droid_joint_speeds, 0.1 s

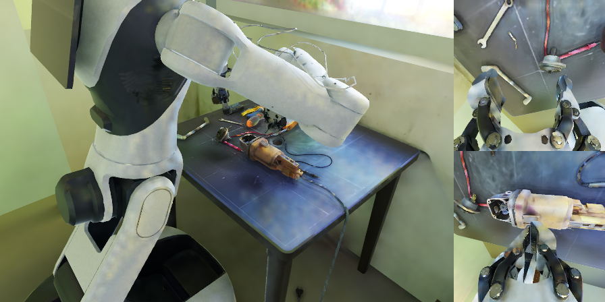R joints -25 -47 15 -105 0 55 67, 367 -105 122, 3 25 -97, 3 -97 -24, 0. L joints 41 -51 -30 -109 39 35 -87, 369 150 119, 14 -4 -99, -37 -93 -1, 81. Camera -336 -725 649, 53 65 -55, 77 -64 0

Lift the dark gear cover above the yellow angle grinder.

[0.11, -0.28, -0.07, 0.19, -0.19, 0.07, -0.15, 1.00, -0.43, -0.10, 0.56, 0.08, -0.35, 0.10, 0.03, 0.31]
